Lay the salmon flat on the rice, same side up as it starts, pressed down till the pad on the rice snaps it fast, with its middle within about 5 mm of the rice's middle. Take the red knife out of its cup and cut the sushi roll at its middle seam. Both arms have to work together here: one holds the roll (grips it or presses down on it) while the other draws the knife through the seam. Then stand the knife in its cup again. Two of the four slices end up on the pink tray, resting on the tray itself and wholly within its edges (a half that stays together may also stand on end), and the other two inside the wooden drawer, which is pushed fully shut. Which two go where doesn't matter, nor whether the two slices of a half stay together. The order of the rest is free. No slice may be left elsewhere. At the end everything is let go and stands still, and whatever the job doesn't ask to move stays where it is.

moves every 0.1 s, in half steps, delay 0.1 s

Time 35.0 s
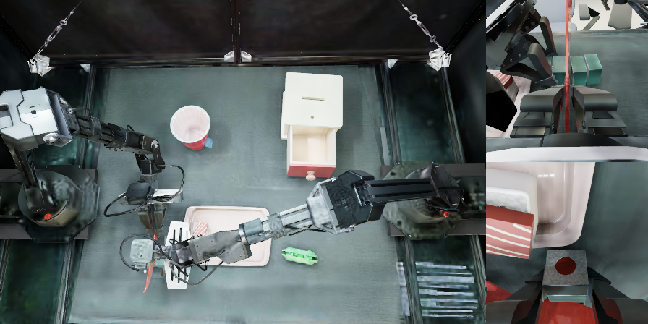C572 R447756275450587501500501400037 L441749287504541409600496503005

hold
R499502504 L499502496502498499496
R498500501 L498506494504498501496
R501504502 L499508492506500500496
L498510492509500501496
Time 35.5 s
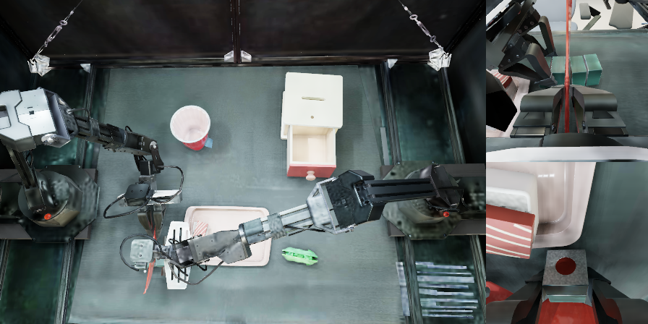C572 R447756275450587501500501400037 L441749286505542409600497504005

L499510496511500501496
L498510501512500498496
L499510509515500500496
L497508516515500500496
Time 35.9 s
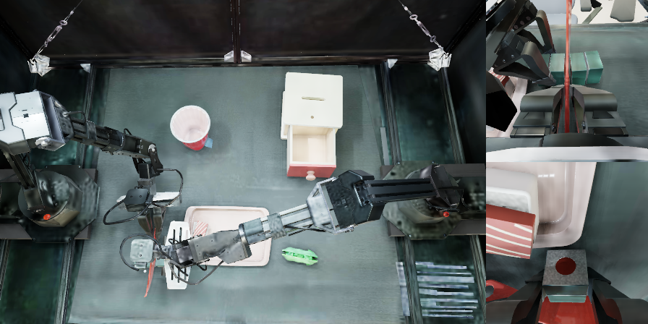C572 R447756275450587501500501400037 L441750285505548412600497504005

L498506520515500500496
L498506521516500499496
L502488518513500500496
L501470516506498500496
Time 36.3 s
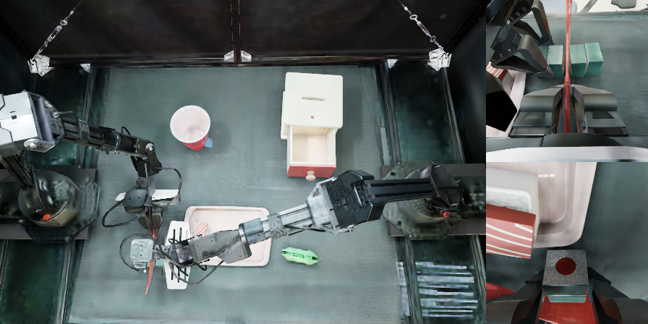C572 R447756275450587501500501400037 L440750288504556417600497503005

L502458512
L506452513
L494452513
L481452512
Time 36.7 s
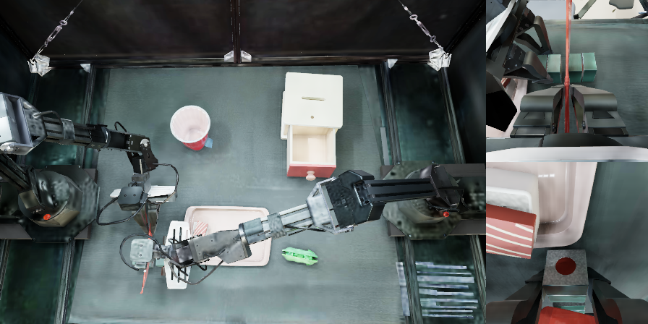C572 R447756275450587501500501400037 L439744288503556417600498503005

L476462512
L473476509
L479486507
L483492505
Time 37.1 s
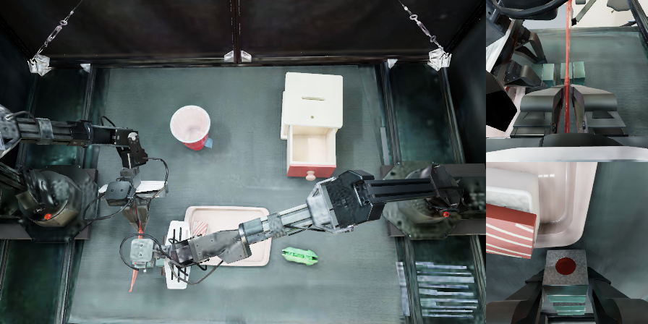C572 R446756275450587501500501400037 L434737289504556418600496502005

L487492506
L489494506
L489494506
L487494506
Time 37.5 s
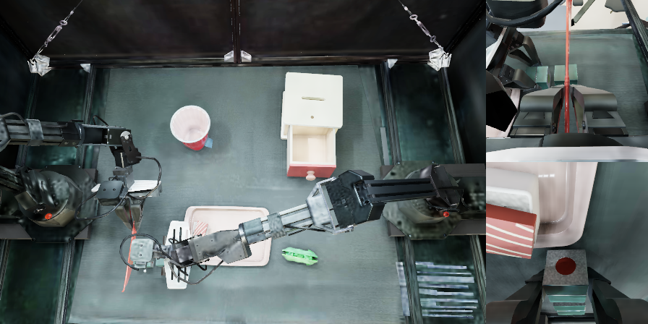C572 R446756275450587501500501400037 L431735289504557418600496502005

L491496505
L497500505
L502502506
L504502505
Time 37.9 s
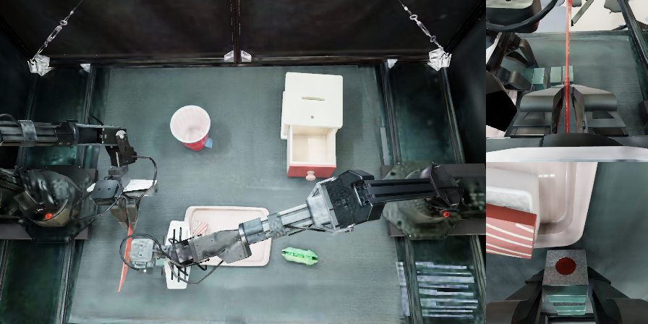C572 R446756275450587501500501400037 L430734289504557418600496502005

L502504508
L504502505
L501502504
L503502503
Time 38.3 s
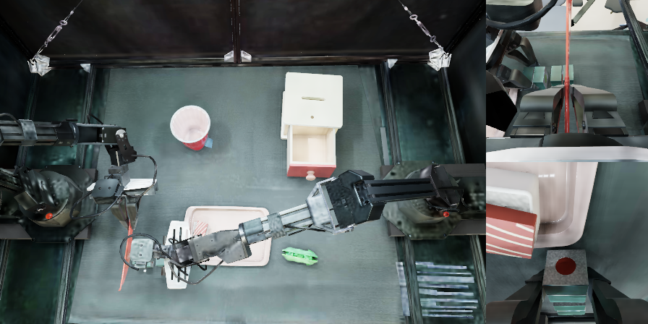C572 R446756275450587501500501400037 L430734290504557418600497503005

hold
hold
hold
hold
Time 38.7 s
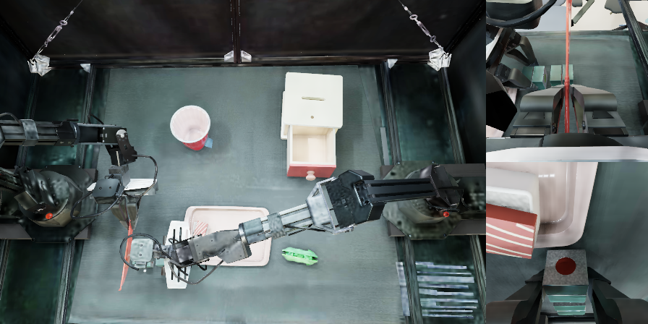C572 R446756275450587501500501400037 L430735290504556418600497503005

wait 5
R503472491
R509446482
R534422489490512495490
R551400490477524495490
R571390500472532492490 L506490505495474516496
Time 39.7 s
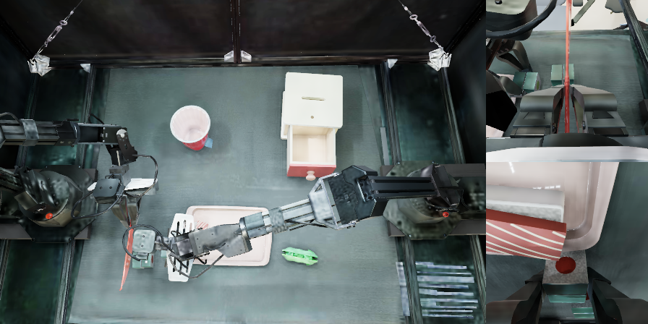C572 R453752282458591504488499401037 L430735290504556418600497503005

R585400515475536489490 L514482510489448533496
R593416529481536487490 L518474515484432541496
R592422538483538486490 L518472517482430543496
R594430539486536488490 L521468521480430544496
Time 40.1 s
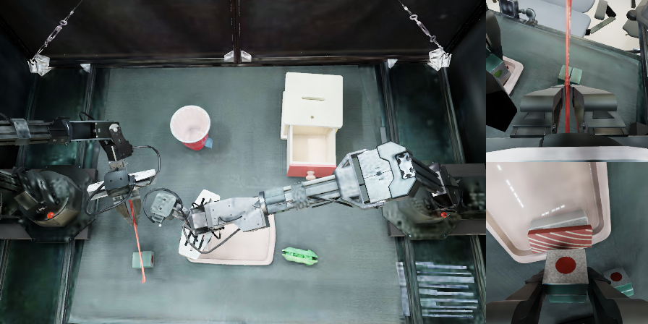C572 R467742292468595504464492407037 L433731292519554418592519533005

R592434540486536490490 L524464524480432542496
R592438540488536489490 L526460529480432542496
R591440542489536491490 L527458531480432542496
R591446542491536490490 L529452537479432540496
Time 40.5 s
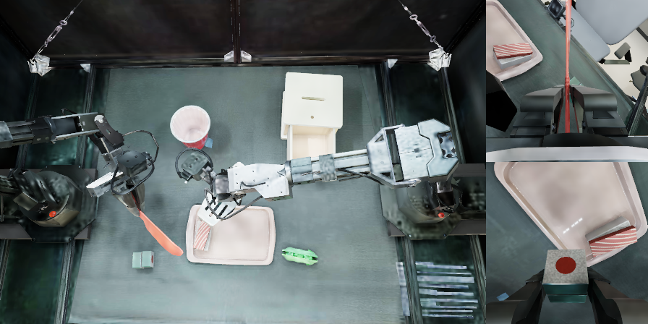C572 R484734307480598505438492422037 L438725297538552424560549563004

R592448544491538492490 L532446542479430538496
R594454544493538492490 L534440546478430536496
R594456544493538492490 L534436548479430534496
R596460545494540494490 L530436549478430530496
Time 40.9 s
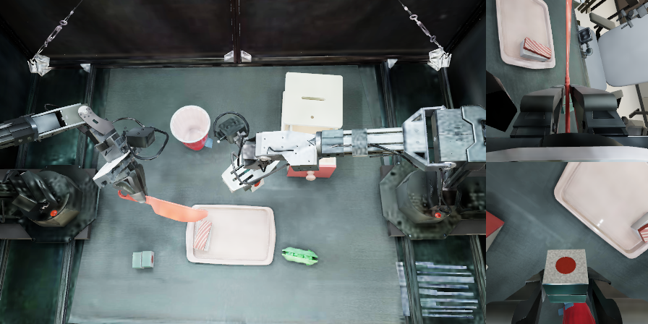C572 R505727323492600505416496446037 L443716306556555438505572569004

R596464545494540494490 L531434551477428526496
R596466545494542495490 L528436554474428523496
R596472545494544495490 L526436555473428519496
R598482544494548495490 L525440557469428516496
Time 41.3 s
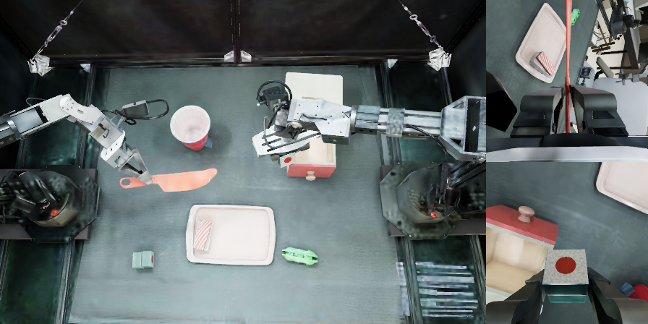C572 R522722334499600504404500471037 L447707313568557454466580550004

R598488544495550497490 L521442558466428513496
R571520532494542500490 L519448559463430510496
R543548518494532502490 L516454558461432508496
R510568497495514504490 L513462555458432507496
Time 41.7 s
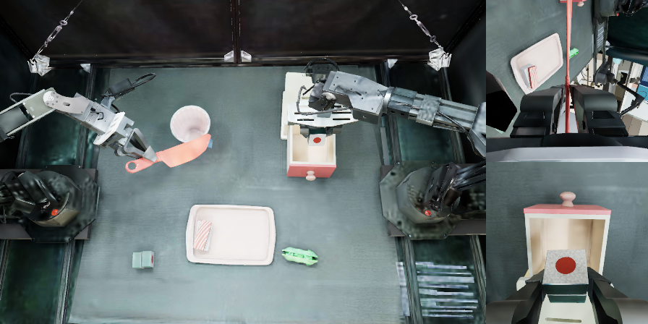C572 R540723345503600501400503504037 L450698323578557473443582507005

R491576486 L511470555456432508496
R483580480499494503490 L509476549454436506496
R481580481499492503490 L509482548451436505496
R482568483501492502490 L506492540449438506496
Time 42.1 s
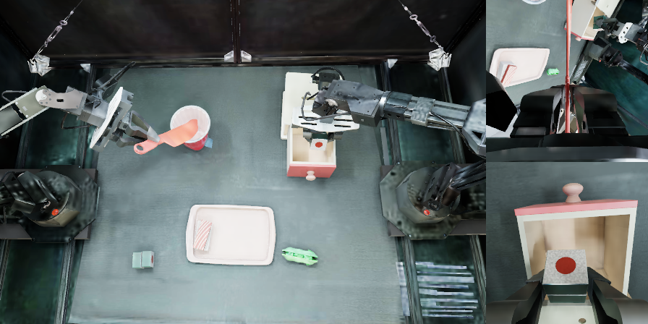C572 R543736347502600500400502510037 L452695331582557489445571457005

R481560481499492503490 L506498532450442508496
R481554479499492503490 L509526527466462505496
R483550478501492502490 L514550523484480503496
R481532479501492502490 L514576523492492502496
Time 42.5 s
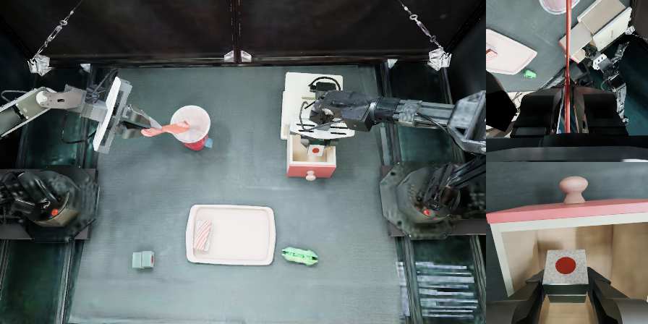C572 R542745347502600500400502510037 L452697337581558500462553424005

R485518480498492501490 L514590523
R486510477497492499490 L512588524
R487508479497492499490 L510584526
R486506477498492501490 L509572522
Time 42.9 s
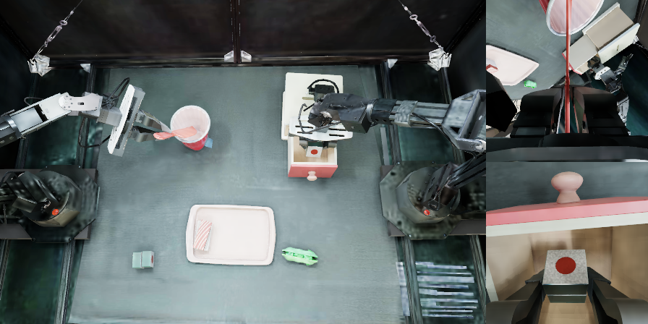C572 R542748347501600500400501510037 L455711340581559499462551423005

R484506478498492501490 L507564521
R488504481500492500490 L506554519
R490502488 L505550517
R492500496 L505546515
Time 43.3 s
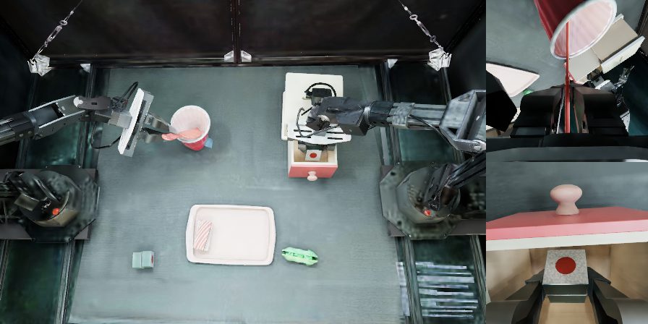C572 R541749344502600499400502507037 L457722345581559500463551422005

L504544513
L501530508
L499518503
L496508499
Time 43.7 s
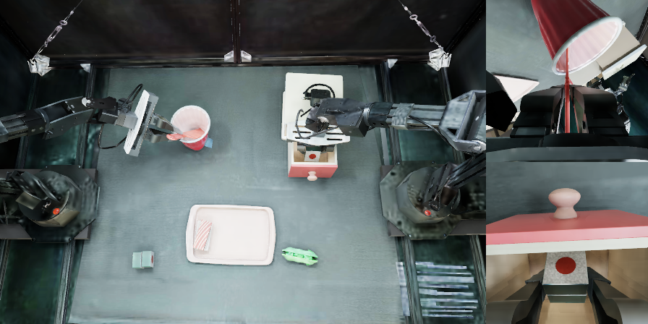C572 R541749344502600499400502506037 L458726346581558500464550422005

L497506499
L496506499
L496506499
L496504499
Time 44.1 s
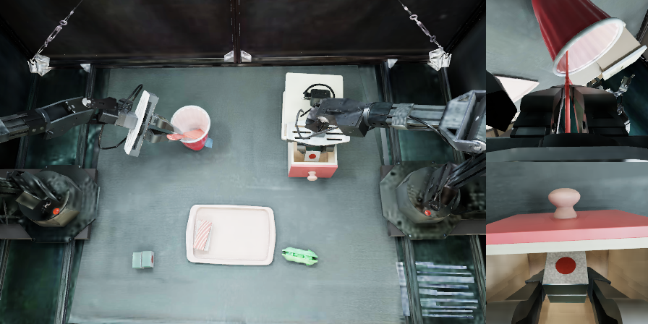C572 R541749344502600500400502506037 L458727346581559500464550421005

hold
hold
hold
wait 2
R498498501500502500514 L500498500501500502540
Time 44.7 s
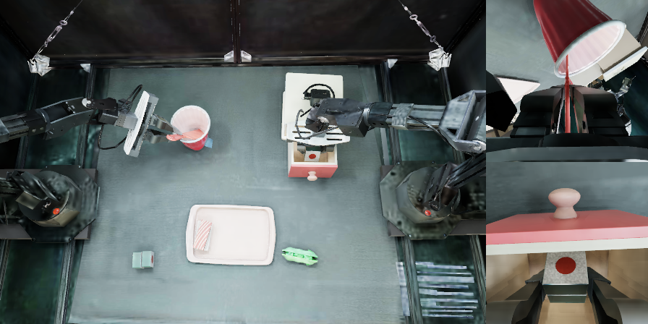C572 R541749344502600500400502506037 L457727346581559500463550422005

R498498501500502500510 L501498502500500500540
R500500500500500500507 L502496499500500500540
L502496499500500500529
R500472500 L479480500500500500515
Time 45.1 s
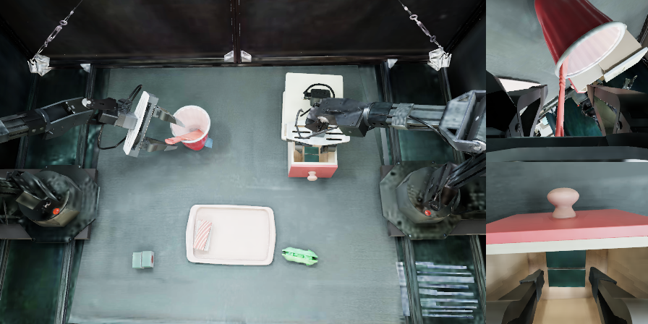C572 R540749344502600500400502507046 L457728346580560500463550422053

R502442499 L456462501500500500505
R500418500 L437454499504504501500
R498412501 L429456493509510503500
R500412500503500503500 L430468466523528514500
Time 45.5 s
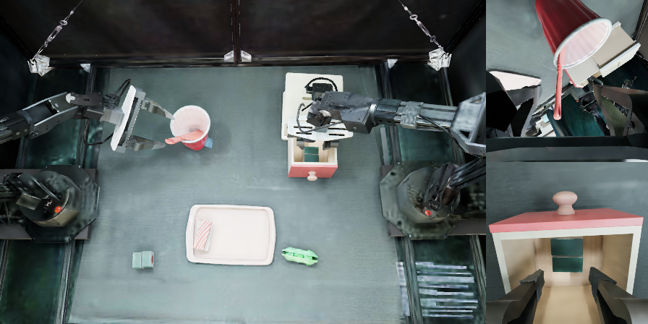C572 R541739344502600499400502506046 L450720346581559500462552424062

R501412497505502503500 L434478443532546521500
R500442460523508499500 L450492428534558527500
R501472424538512494500 L461500424532562528500
R495512399547504489500 L476506419531568526500
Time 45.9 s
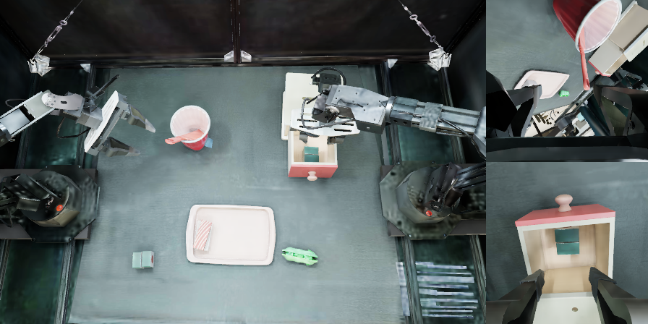C572 R540726338503599511401501514046 L438717335570570489435557451062

R494538401550498486500 L486506416530572522500
R495564424557492488500 L492510416528572521500
R499578444564488490500 L495510418527572519500
R504580473561484493500 L498512415526574517500
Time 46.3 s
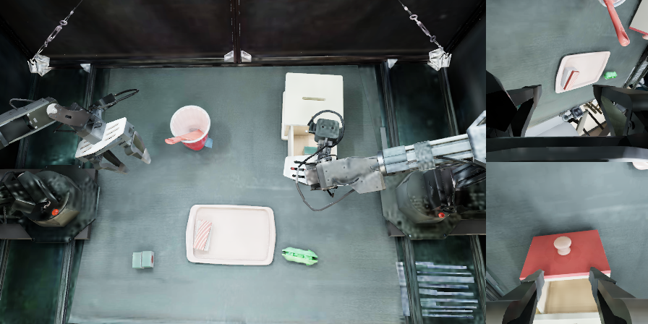C572 R538735322507590543401501514046 L436718320553581475415553493062

R510576497555480495500 L500514414524574515500
R512548511534486493500 L503516411525574513500
R510522512515492495500 L503516411525574511500
R509506510507498496500 L502520409526574509500
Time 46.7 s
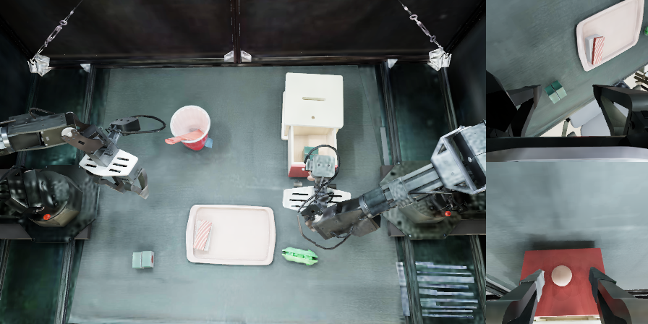C572 R538744321503578562400499506046 L435721304532589468419543539062

R509506510 L502520407527574506500
R511504507 L500528408529574505500
R509502508 L498530408530572503500
R508502506 L496538415533570504500
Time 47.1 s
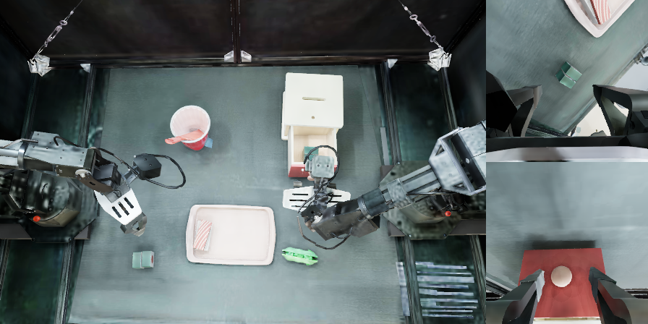C572 R538744321504577563400500506046 L435725290516594471439532573062

R506502505 L497544423535570504500
L498554440537568505500
L499560450540566506500
L503564470530548503500
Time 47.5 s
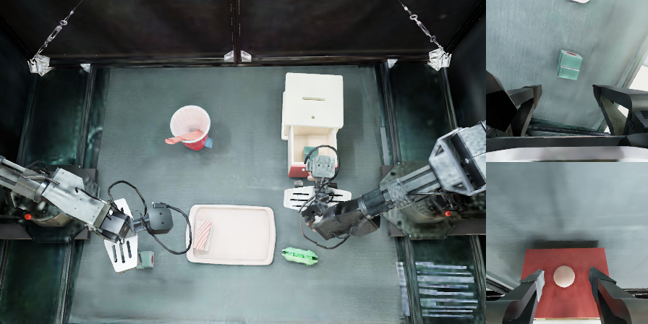C572 R539745322504577564400501506046 L433735277501600491479509597062

L505568482520532502500
L506544492511516501500
L502522499506508500500
L498508501504506499500
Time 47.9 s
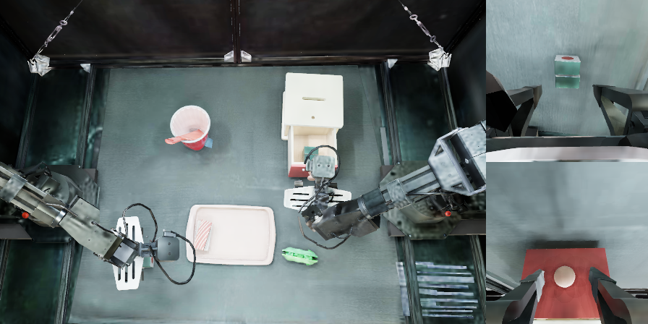C572 R539745322504577564400501506046 L434742275500600498491502600062

L500504500
L496506501
L497504499
L497504499
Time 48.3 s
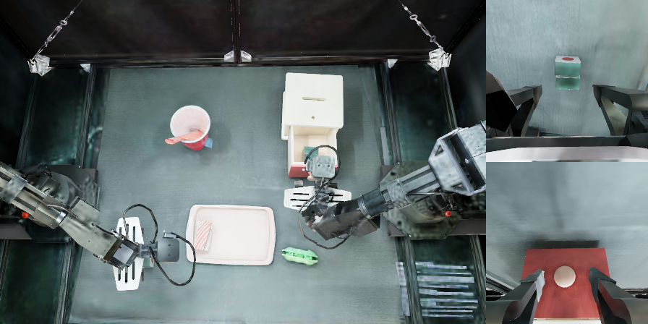C572 R539745322504577564400501506046 L434743275500600499492501600062

hold
hold
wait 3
R502500520 L500528500
R503498541 L499556498
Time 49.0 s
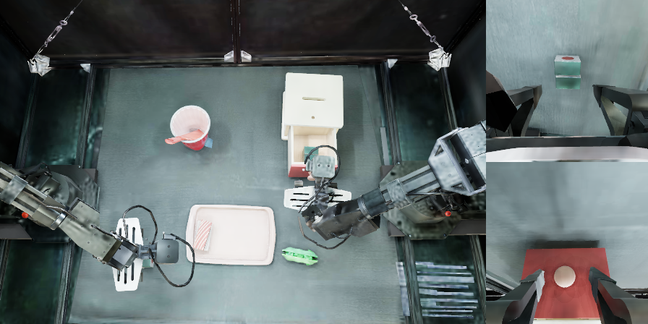C572 R539745322504577564400501506046 L433744275500600500493500600062

R504498560 L502558499
R503496568 L499546498
R504496572 L502538499
R505496574 L500536500
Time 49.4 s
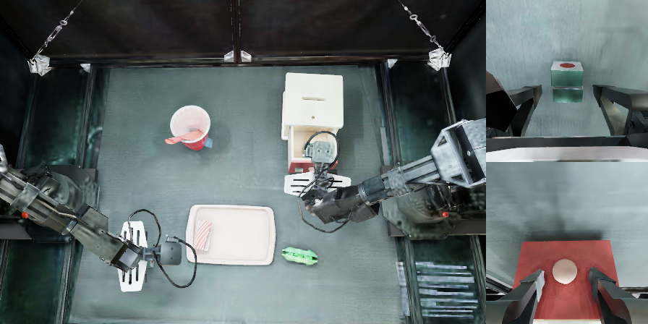C572 R540745332505577564400501506046 L434753274500600500494500600062

R503496575 L500522500
R504496572 L500510500
R501496548
R503498541
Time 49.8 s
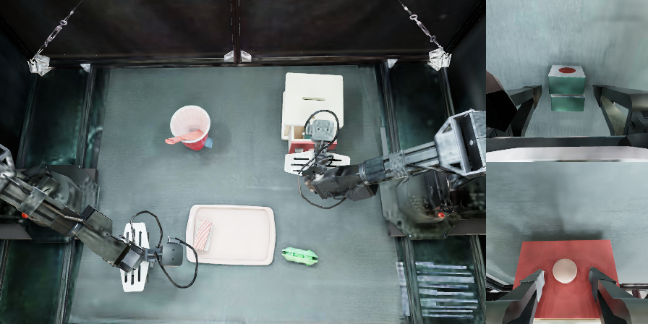C572 R540745345505577564400501507046 L434756274500600500494500600062

R504498539
R500496540
R503496535
R500496527
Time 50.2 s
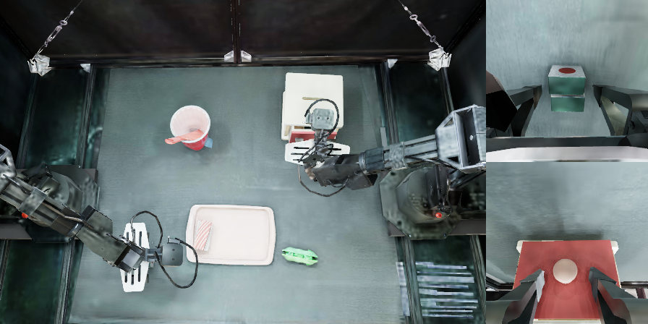C572 R541745351505577564400501506046 L434756274500600500494500600062

R501498523
R500496521
R500496515
R500496515
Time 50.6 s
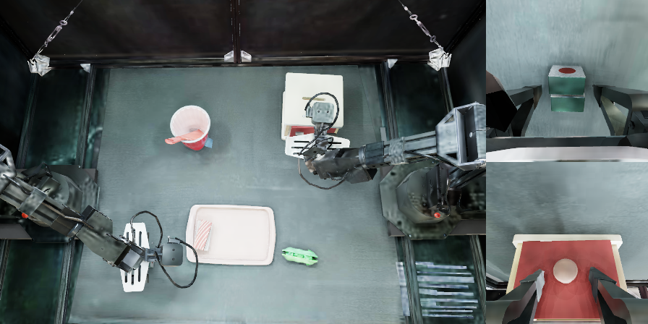C572 R541745354505577564400501506046 L434756274500600500494500600062

R501498516
R500496519
R500496513
R499496509
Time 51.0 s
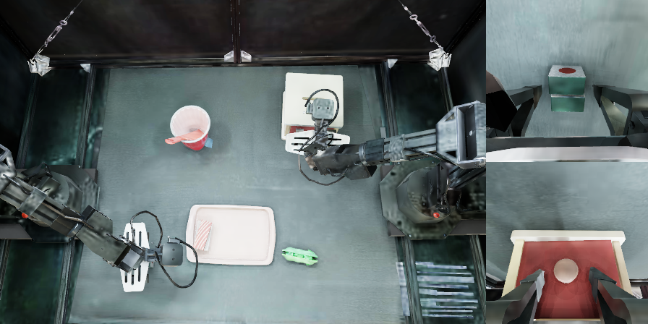C572 R541745356505577564400501506046 L434756274500600500494500600062

R499498504
R499498504
R497496505
R497496505
R497496505
R499498504
R499498504
R499496504
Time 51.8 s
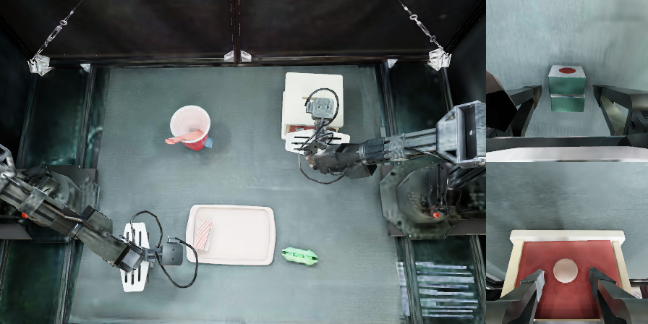C572 R541745357504577564400501506046 L434756274500600500494500600062

hold
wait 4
R498496482 L500500500498500501460
R497492463 L500500500499500503460
R496484440 L501500502501500502460
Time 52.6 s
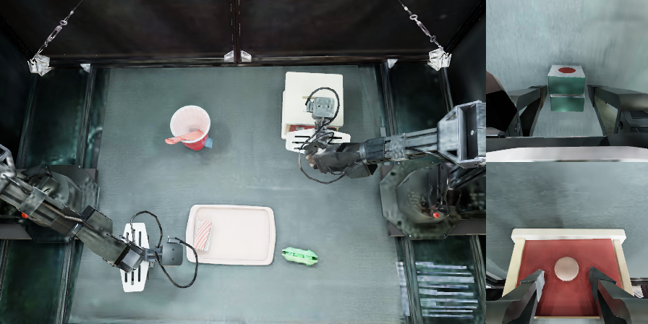C572 R541744357505577564400502507046 L433756274500600499493501600043

R489476426 L501500502500500500464
R490458428 L502500499500500500464
R494444435 L503500501500500500464
R495448451
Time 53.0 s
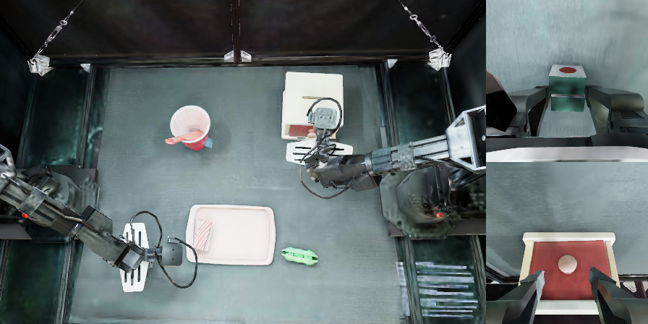C572 R541737346505576564400501507046 L433756274499600499494500600037

R496474468 L502472499
R493492479 L502444499
R495500485 L506420500
R495502485 L508412499498498501490
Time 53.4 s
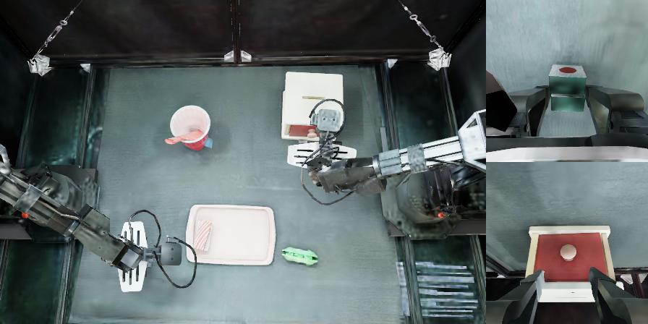C572 R541733344506576564400501508046 L433751275498600500494500600037

R495504485 L535430506
R495504485 L562448510501496502490
R494502489 L576462514501496502490
R496502493 L578476515
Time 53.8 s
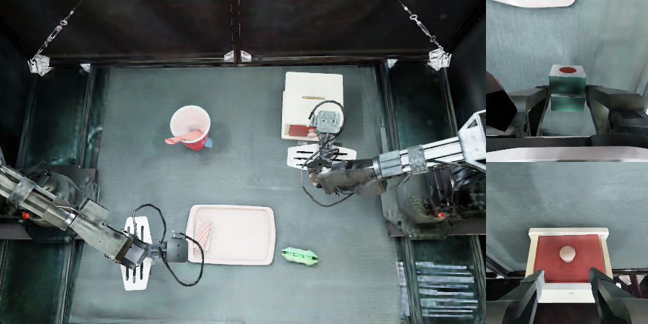C572 R541733343505577564400501507046 L439740275497600500493500600037

L583484516
L583488518
R502504499 L586490519499498496490
L584494521
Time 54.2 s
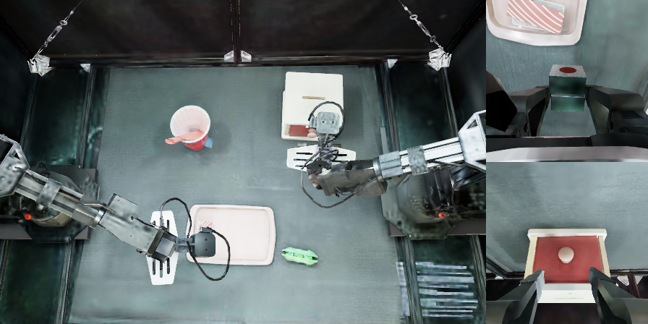C572 R540733342504577564400501506046 L455738279496600500493500600037

L585494523
L584494526501498496490
L586494527500498494490
L584494528500500494490
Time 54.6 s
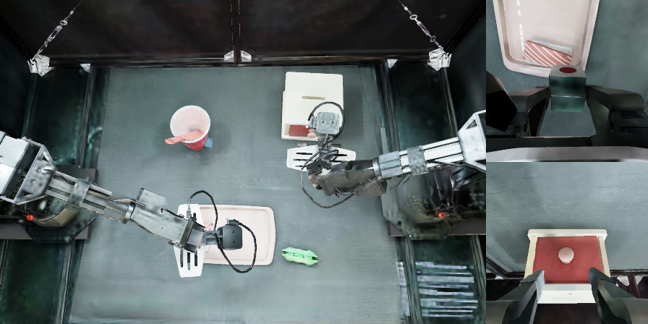C572 R540733342505577564400501506046 L469739283497600500493500600037

L583496530
L584496532498500494490
L581498531
L574512527
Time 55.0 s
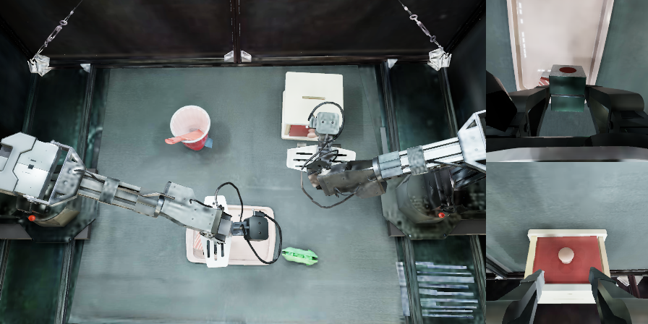C572 R540733342505577564400501506046 L483741288498600500494500600037

L562524522
L540514513
L523516505
L513520500
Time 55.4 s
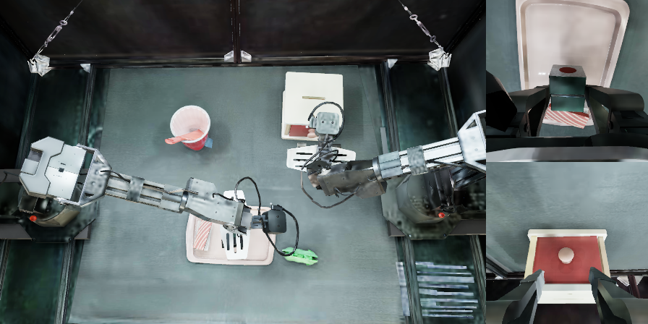C572 R540733342505577564400501506046 L490746291498600500493500600037

L508528499
L503528501
L500522500
L500512500
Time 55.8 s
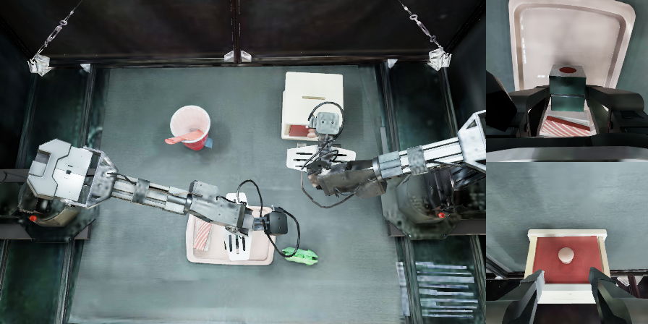C572 R540733342505577564400501506046 L491752290499600499493501600037

L501508502
L501508502
L500510500
L500508500
